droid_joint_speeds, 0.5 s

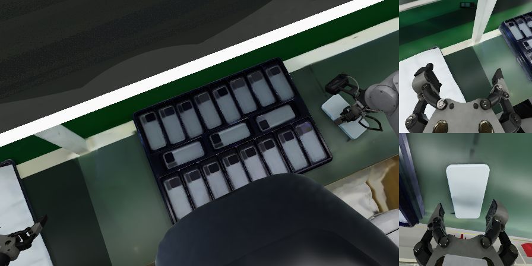R joints -100 -24 97 -82 -31 -24 68, 290 -566 34, 8 2 -100, 29 -96 1, 101. L joints 102 -68 -135 -112 33 -48 -66, 355 447 209, 75 -32 -59, -37 -93 3, 121. Camera 191 18 1015, 23 -9 -97, -39 -92 0

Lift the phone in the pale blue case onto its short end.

[0.06, 0.02, -0.13, 0.08, -0.02, -0.01, -0.10, 0.17, 0.00, 0.00, 0.00, 0.00, 0.00, 0.00, 0.00, 0.00]
